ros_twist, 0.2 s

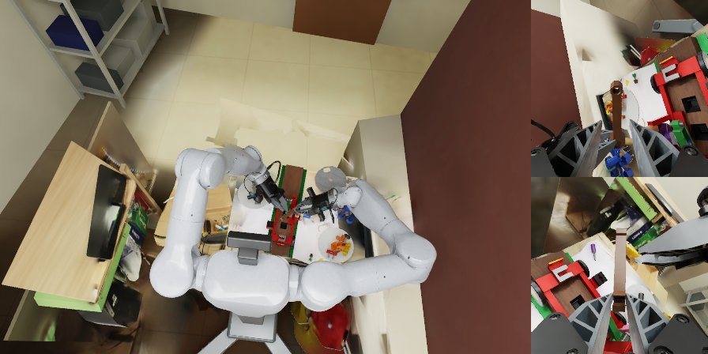R 334 -146 207, -10 81 -58, 66 49 57, 12. L 326 -96 225, -46 -65 -61, 28 54 -79, 27. Camera -155 -47 1355, 48 3 -88, 10 -99 2

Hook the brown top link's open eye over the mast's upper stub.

right_twist: {linear: {x: 0.000, y: 0.000, z: 0.000}, angular: {x: 0.00, y: 0.00, z: 0.00}}
right_gripper: {position: 0.000}
left_twist: {linear: {x: -0.006, y: -0.012, z: -0.006}, angular: {x: 0.00, y: 0.00, z: 0.00}}
left_gripper: {position: 0.026}
